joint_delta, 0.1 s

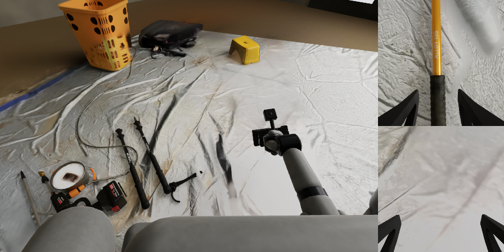R joints 5 13 0 -98 0 41 0, 600 -278 132, 76 -13 -64, 1 -98 20, 89. L joints 46 27 83 -75 0 25 -65, -45 668 86, 42 27 -87, 54 -84 0, 45. Torso joints 12. Base. Camera 63 61 738, 70 0 -72, -1 -100 0

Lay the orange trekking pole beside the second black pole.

L483513477563507458521503 B500500500
